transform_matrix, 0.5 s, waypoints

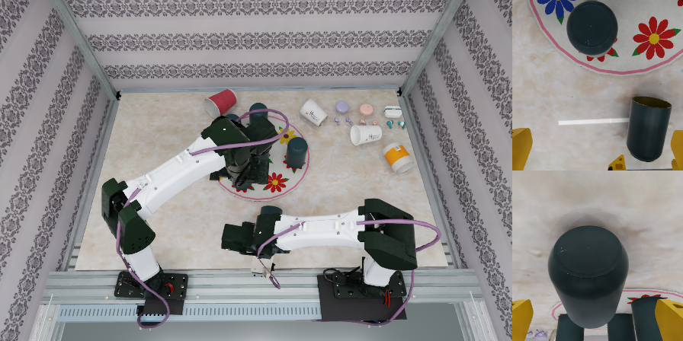R 127 -20 81, 44 -5 -90, 13 99 2, 84. L 247 50 211, 26 1 -97, -7 -100 -3, 92. Camera -162 -1 955, 50 1 -87, 0 -100 -1
right matrix: -0.888 0.134 0.440 0.127 0.127 0.991 -0.046 -0.020 -0.442 0.016 -0.897 0.081; gripper: 0.084
left matrix: 0.964 -0.071 0.256 0.247 -0.075 -0.997 0.009 0.050 0.254 -0.027 -0.967 0.211; gripper: 0.092

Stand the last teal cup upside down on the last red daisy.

right matrix: -0.888 0.138 0.439 0.153 0.128 0.990 -0.052 -0.027 -0.442 0.010 -0.897 0.023
left matrix: 0.965 -0.071 0.253 0.247 -0.075 -0.997 0.007 0.049 0.252 -0.025 -0.967 0.209; gripper: 0.093
